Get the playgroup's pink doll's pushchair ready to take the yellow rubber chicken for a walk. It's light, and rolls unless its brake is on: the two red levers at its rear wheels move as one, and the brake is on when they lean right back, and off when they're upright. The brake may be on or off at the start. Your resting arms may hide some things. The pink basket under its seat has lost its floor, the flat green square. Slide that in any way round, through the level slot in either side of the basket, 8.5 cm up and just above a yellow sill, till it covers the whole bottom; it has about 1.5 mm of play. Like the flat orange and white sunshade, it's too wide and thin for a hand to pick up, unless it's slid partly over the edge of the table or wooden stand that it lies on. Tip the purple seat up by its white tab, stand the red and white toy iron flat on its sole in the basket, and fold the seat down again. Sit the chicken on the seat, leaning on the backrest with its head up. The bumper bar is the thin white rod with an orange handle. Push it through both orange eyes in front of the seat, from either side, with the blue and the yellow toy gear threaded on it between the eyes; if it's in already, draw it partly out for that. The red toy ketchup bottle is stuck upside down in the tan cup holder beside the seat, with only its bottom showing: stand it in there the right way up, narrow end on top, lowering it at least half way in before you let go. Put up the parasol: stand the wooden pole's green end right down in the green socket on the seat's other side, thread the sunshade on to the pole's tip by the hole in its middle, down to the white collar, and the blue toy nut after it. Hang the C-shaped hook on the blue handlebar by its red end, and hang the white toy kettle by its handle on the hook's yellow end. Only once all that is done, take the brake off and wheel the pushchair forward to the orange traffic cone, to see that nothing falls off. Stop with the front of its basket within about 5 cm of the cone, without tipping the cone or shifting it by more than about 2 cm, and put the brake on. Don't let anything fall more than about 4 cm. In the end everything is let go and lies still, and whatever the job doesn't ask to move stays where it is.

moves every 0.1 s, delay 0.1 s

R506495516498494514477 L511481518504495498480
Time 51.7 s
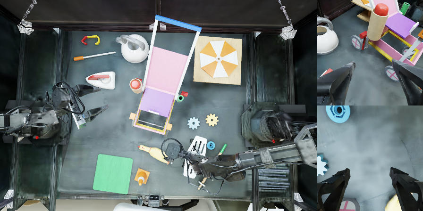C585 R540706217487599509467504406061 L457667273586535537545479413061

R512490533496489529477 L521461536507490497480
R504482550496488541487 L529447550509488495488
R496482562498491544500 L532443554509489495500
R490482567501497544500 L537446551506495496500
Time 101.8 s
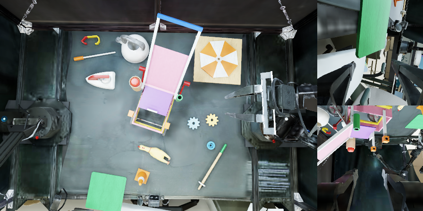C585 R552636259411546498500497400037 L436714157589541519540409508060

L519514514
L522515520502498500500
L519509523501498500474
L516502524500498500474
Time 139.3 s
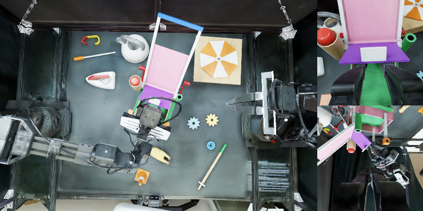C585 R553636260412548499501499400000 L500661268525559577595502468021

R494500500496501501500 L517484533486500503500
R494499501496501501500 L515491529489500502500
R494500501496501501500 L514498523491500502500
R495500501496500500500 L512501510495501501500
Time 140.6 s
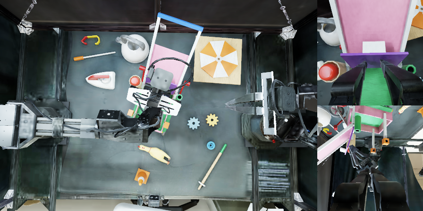C585 R553636260412548499501499400000 L505655282520573565595501469021

R494500500496501501500 L502499497
R494500500496501501500 L503499496
R494500499496500501500 L502499496
R494500499496500501500 L502499497
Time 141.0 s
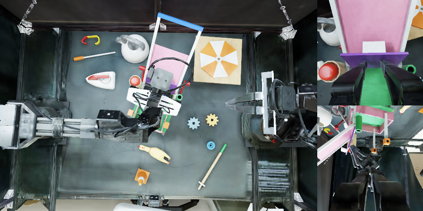C585 R553636260412548499500500400000 L505655282520573565595501469021

R494500499496500501500 L502499497
R495501500496500500500 L503499497
R495500499495500500500 L503499497
R495500499496500500500 L502499497
R494500500496500501500 L502499498
R494500501496501501500 L502499497
R494500501496501501500 L502499497
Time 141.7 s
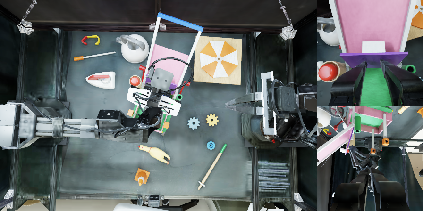C585 R553636259412548499501499400000 L505655282520573565595501469021

R494499500496501501500 L502499497
R494500501496501501500 L502498497
R495500501496501500500 L502499497
R495500500496500500500 L502499498
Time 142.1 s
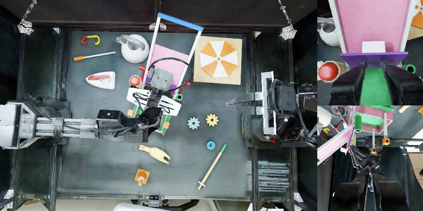C585 R553636260412548499501500400000 L505655281520573565595501469021

R494500500496500501500 L501499498
R494500500496500501500 L502499498
R494499501496501501500 L501499498
R494500501496501501500 L502499498
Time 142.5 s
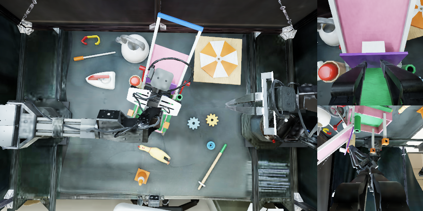C585 R553636259412548499501499400000 L505655281520573565595501469021

R494499501496501501500 L501499499
R494501501496501500500 L494482486499503501500
R495500501496501500500 L486464475499505502500
R494500501496501501500 L463468485493516509516
R494500500496500501500 L444482500488526516516
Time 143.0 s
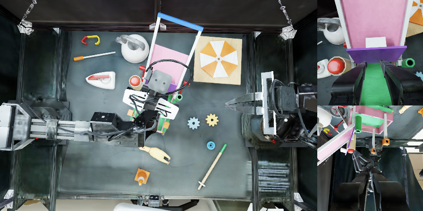C585 R553636260412548499501500400000 L502649278521575563593505463024

R494499500496500501500 L432501518486532516509
R494500500496501501500 L429512527485533513500
R494501500496501500500 L433526524487534512500
R494500501496501500500 L438536520489534513500
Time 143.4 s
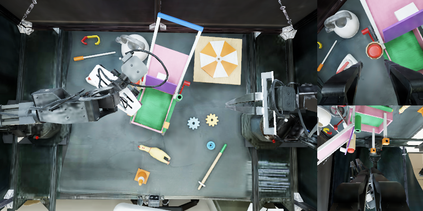C585 R553636260412548499501500400000 L480648283526588540568513428036

R495500499496500500500 L443549517490533516500
R494499499496500501500 L445556516489532518500
R494499499496500501500 L448563517487531516500
R494499499496500501500 L450566519485528513500
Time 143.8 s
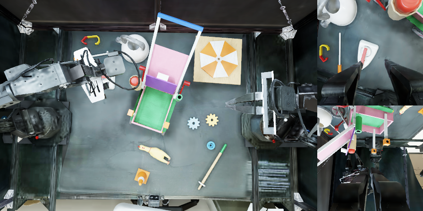C585 R553636260412548499500500400000 L460663290520596519526514404036

R494499500496500501500 L460564519487521506500
R494500499496500501500 L469562518488515502500
R494499500496500501500 L486549509492507500500
R494500500496500500500 L498538502494502500500
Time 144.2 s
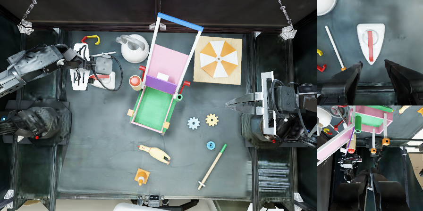C585 R553636260412548499501499400000 L446683297516599502498503400036

R494501501496501500500 L505523497496500500500
R494500500496501501500 L504515496497500500500
R494500500496501501500 L503508497
R494499500496500501500 L502505498498499500500
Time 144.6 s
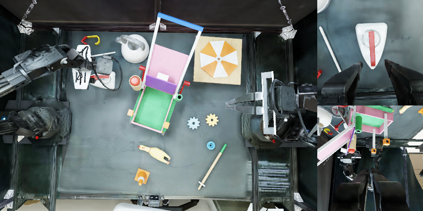C585 R553636260412548500500500400000 L446689297516599501497501400036

R494499499495500501500 L502505498
R495500499495500500500 L502505498
R494500500496501501500 L502505497
R494500501496501501500 L502505497
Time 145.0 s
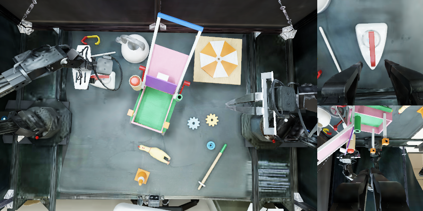C585 R553636259412548499501499400000 L446689297517599501497501400036

R494499501496501501500 L502504498
R495500500496500500500 L502504498
R495500500496500501500 L502504498
R494500500496500501500 L501505498
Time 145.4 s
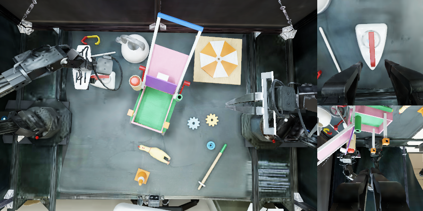C585 R553636260412548499501499400000 L446689297517599500497501400036

R494500501496501501500 L501505498
R495500501496501500500 L501504499
R495500501496501500500 L501504498
R495500501496501500500 L502504498
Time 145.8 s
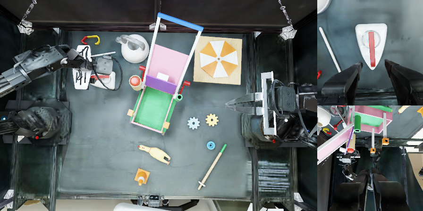C585 R553636259412548499501499400000 L446689297517599500497501400036

R494500501496501501500 L501504498
R494500501496501501500 L501505498
R494499500496500501500 L501504499
R494499500496501501500 L501505498
R494500500496501500500 L501504498
R495500501496501500500 L501504498
R494500499496500501500 L501504498
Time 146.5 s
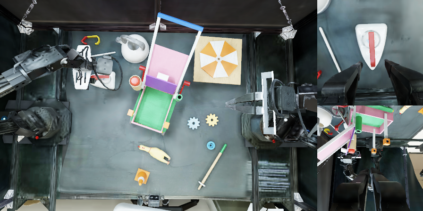C585 R553636260412548500500500400000 L446689297517599500497501400036

R494499499496500501500 L502504498
R494499499496500501500 L502504498
R494499500496500501500 L502504498
R494499500496500501500 L501505498
R494500500496500501500 L501504499
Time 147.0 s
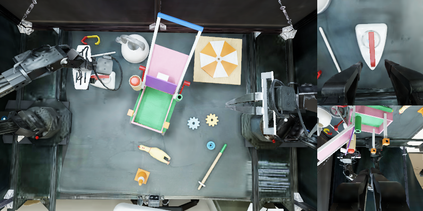C585 R553636260412548499501499400000 L446689297517599500497501400036

R494499500496500501500 L501504498
R495500501496501500500 L500503499
R495501501496501500500 L501503499
R494499501496501501500 L501503498
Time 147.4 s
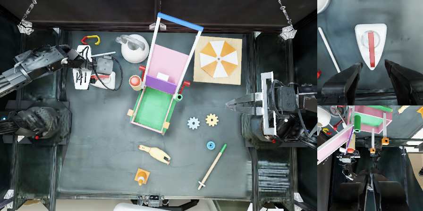C585 R553636259412548499501499400000 L446689297517599500497500400036

R495499501496501501500 L501503499
R494499501496501501500 L500503499
R494499500496501501500 L503515498
R494499501496501501500 L503528496498498502500
R495500501496500501500 L504531496498498501500
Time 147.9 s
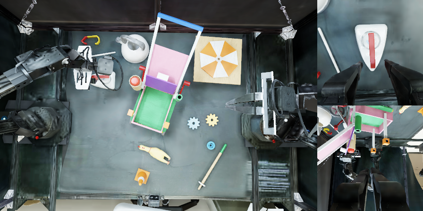C585 R553636260412548499501500400000 L446691297517599500498500400036

R494501500496500500500 L504529496498498501500
R495500500496501500500 L503519497
R495500501496501500500 L502511497
R494499500496501501500 L501506497498500501464
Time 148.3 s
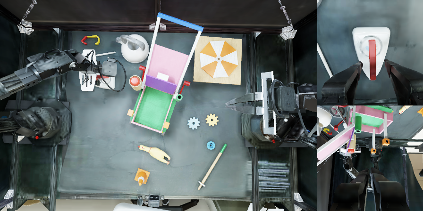C585 R553636260412548499501500400000 L447699297516599500500500400036

R494499500496500501500 L500505496498500501464
R494499500496500501500 L501504496498500501478
R494500499496500501500 L500503497499500501491
R494499500496501501500 L500503497499500501491
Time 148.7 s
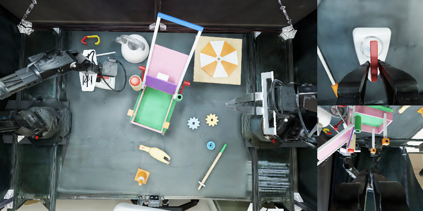C585 R553636260412548499501499400000 L447699297516599499500499400010

R494499500496501501500 L501503497499500501491
R494499500496500501500 L501501498
R494500499496500500500 L501500499499500500491
R494500500496500501500
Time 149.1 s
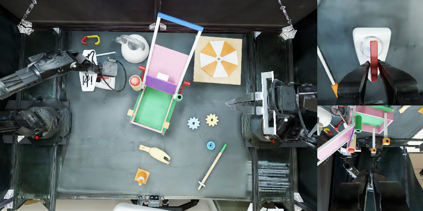C585 R553636260412548499501500400000 L447699297516599499500499400010

R495500500496500500500
R494499500496501501500
R494500500496501500500
R494500500496501501500
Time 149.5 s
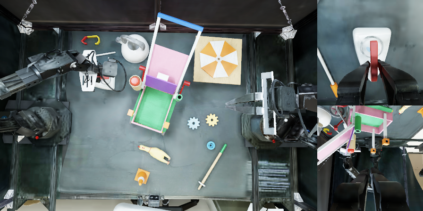C585 R553636260412548499501500400000 L447699297516599499500499400010

R494499500496500501500
R494500499496500501500
R494499500496500501500
R495500500496500501500
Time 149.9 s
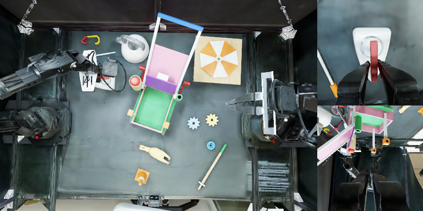C585 R553636260412548499501499400000 L447699296516599498500498400010

R494500500496500501500
R495500501496501500500
R495501501496501500500
R495500500496501500500
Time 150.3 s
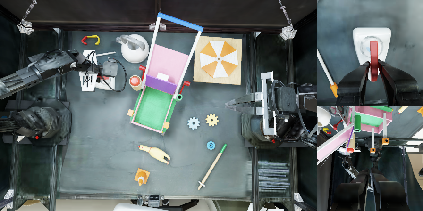C585 R553636260412548499501500400000 L447699296516599498500498400010

R495500501496501501500
R494500500496501501500
R494500500496500501500
R494500500496500500500
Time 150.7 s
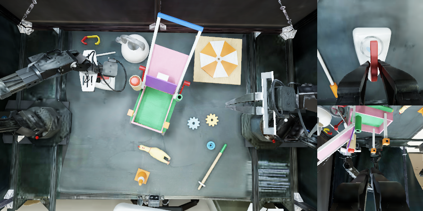C585 R553636260412548499501500400000 L447699296516599498500498400010

R495500500496501501500
R495500500496501500500
R494500501496501501500
R494500500495500501500
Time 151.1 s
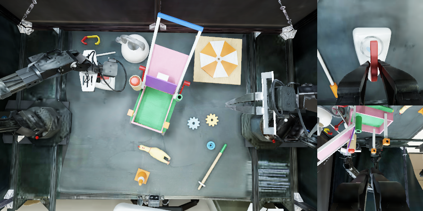C585 R553636260412548499501500400000 L447699296516599498500498400010

R494499500496500501500
R494500500496500501500
R494500501496501500500
R495501501496501500500
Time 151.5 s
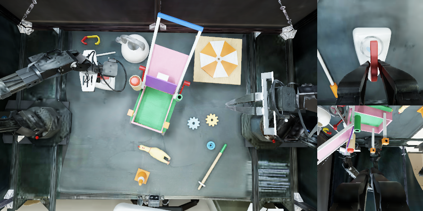C585 R553636259412548499501499400000 L447699296516599498500498400010

R494500501496501500500 L503477501503501497491
R494499501496501501500 L505455500505503495491
R494500500496500501500 L505434497510507490491
R494499500496500501500 L504425492514510486491
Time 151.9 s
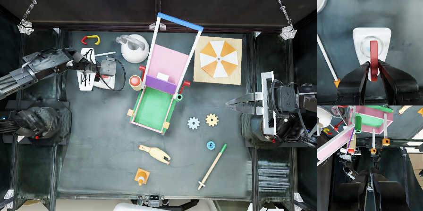C585 R553636260412548499501500400000 L448691297519598501498501400010

R494500500496501501500 L500430484517520492491
R495500500496501500500 L496438476519529500491
R494501500496500500500 L502444474517534509491
R494500500496500501500 L510445475515534514491
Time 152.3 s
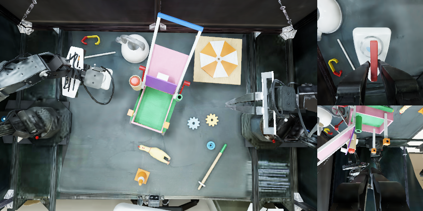C585 R553636260412548499500500400000 L448669290526596512472520406010

R494500500495500501500 L517438477512528509491
R494500500495501501500 L520430477509523503491
R494500500496501500500 L519426476505520495491
R495501501496501500500 L516425473503520492491
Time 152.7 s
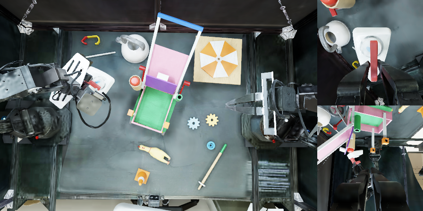C585 R553636260412548499501499400000 L455648280524596516440527424010

R495500501496500500500 L518427470502524489491
R494500500496500501500 L520429466501529488491
R494500500496500501500 L531448467503535492491
R494500501496501501500 L541466470504539495491
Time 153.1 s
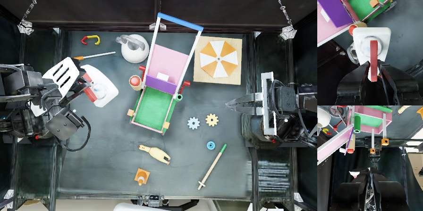C585 R553636259412548498501499400000 L462623269539592508423537448010

R494500501496501501500 L552499476505539501491
R494500501496501501500 L557522482505537505491
R494500501496501500500 L554540486504531508491
R494500501496501500500 L549547488503528508491
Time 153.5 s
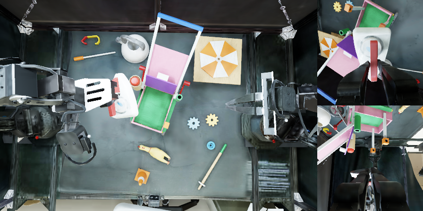C585 R553636259412548499501499400000 L478625261537593495407536492010

R495500501496501501500 L542550490502524509491
R494500501496500501500 L538551491502521510491
R494500500496500501500 L532550491502518511491
R494500500496501500500 L527549491501515512491
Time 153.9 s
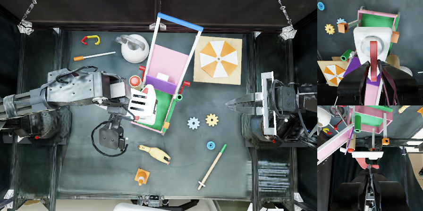C585 R553636259412548499501499400000 L493643258523597488405525521011

R495500501496501500500 L519555493500510518490
R494500501496501501500 L514563495499506523488
R494499500496500501500 L507541497499503517491
R494499500496500501500 L504524499499502512491
